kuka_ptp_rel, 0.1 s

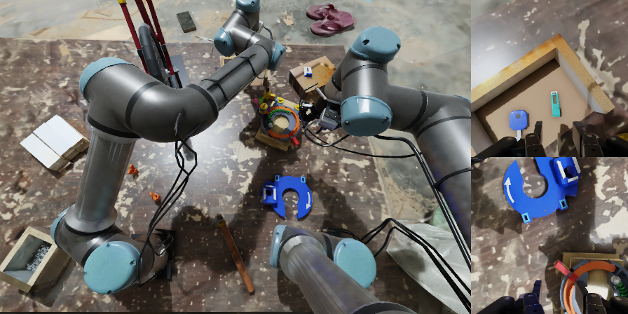R joints 78 -103 119 -107 -90 12, 401 -260 218, 1 0 -100, 41 91 0, 43. L joints 55 -38 53 -115 -90 -184, 786 -75 97, 15 -11 -98, -51 -86 2, 39. Camera 82 12 780, 36 -3 -93, -1 -100 2

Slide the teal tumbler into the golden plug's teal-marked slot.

R: PTP_REL {A1 0.03, A2 0.06, A3 -0.03, A4 -0.03, A5 0.00, A6 0.03}
R: GRIP(42.9)
L: PTP_REL {A1 -0.01, A2 0.01, A3 -0.05, A4 0.08, A5 0.02, A6 0.12}
L: GRIP(39.9)
